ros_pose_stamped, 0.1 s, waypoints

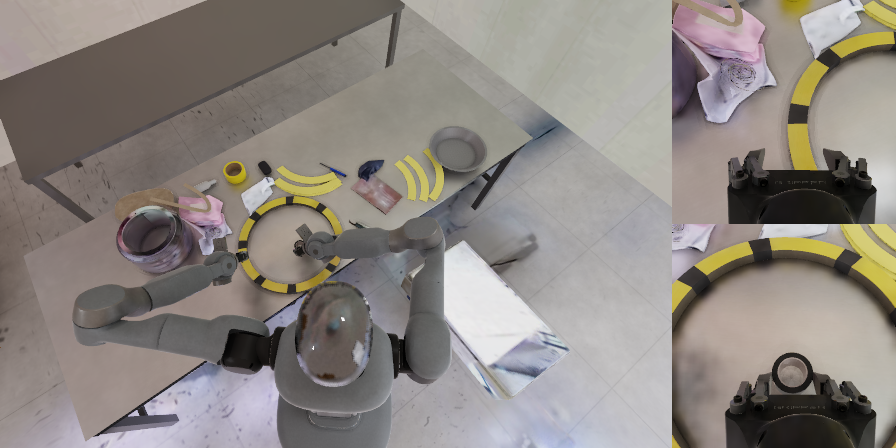R 465 176 65, 35 34 -87, 70 -72 0, 48. L 390 423 113, 48 14 -87, 26 -96 -1, 71. Camera -115 -12 1431, 45 3 -89, 6 -100 0
right_pose: {position: {x: 0.4651, y: 0.1765, z: 0.0651}, orientation: {x: -0.896, y: -0.364, z: -0.236, w: 0.096}}
right_gripper: {position: 0.0477}
left_pose: {position: {x: 0.3899, y: 0.4226, z: 0.1133}, orientation: {x: -0.958, y: -0.127, z: -0.253, w: 0.037}}
left_gripper: {position: 0.0714}

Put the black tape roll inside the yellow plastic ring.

right_pose: {position: {x: 0.4569, y: 0.1932, z: 0.0509}, orientation: {x: -0.893, y: -0.370, z: -0.238, w: 0.098}}
right_gripper: {position: 0.0047}
left_pose: {position: {x: 0.3892, y: 0.4226, z: 0.1137}, orientation: {x: -0.959, y: -0.126, z: -0.253, w: 0.035}}
left_gripper: {position: 0.0721}
